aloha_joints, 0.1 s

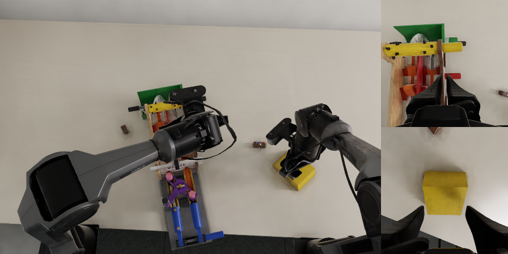R joints 14 96 -48 -7 58 -27, 220 -269 53, -19 -18 -96, 69 -72 0, 71. L joints -59 106 -78 30 62 -83, 295 32 139, 44 15 -89, 24 -97 -4, 7. Camera -3 12 840, 38 3 -93, 5 -100 -1
[-1.030, 1.857, -1.367, 0.524, 1.088, -1.441, 0.08, 0.238, 1.679, -0.838, -0.123, 1.005, -0.466, 0.74]

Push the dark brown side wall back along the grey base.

[-1.058, 1.791, -1.322, 0.549, 1.110, -1.274, 0.00, 0.238, 1.679, -0.838, -0.123, 1.005, -0.466, 0.31]
